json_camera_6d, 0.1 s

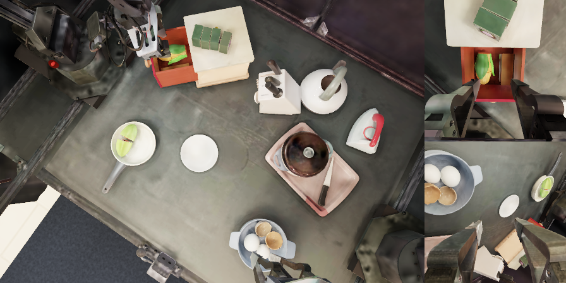R 97 221 510, -48 -17 86, -81 -29 -51, 41. L -112 -229 639, 18 13 97, 22 96 -17, 46. Camera 726, 0 -17 -99
{"right": {"position": [0.097, 0.221, 0.510], "rotation": [-0.332, 0.943, -0.002, -0.811, -0.286, -0.511], "gripper": 0.041}, "left": {"position": [-0.112, -0.229, 0.639], "rotation": [0.958, -0.245, -0.147, 0.219, 0.961, -0.170], "gripper": 0.046}}

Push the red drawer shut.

{"right": {"position": [0.098, 0.221, 0.510], "rotation": [-0.331, 0.944, -0.001, -0.812, -0.285, -0.510], "gripper": 0.042}, "left": {"position": [-0.130, -0.225, 0.641], "rotation": [0.960, -0.236, -0.150, 0.211, 0.963, -0.167], "gripper": 0.046}}
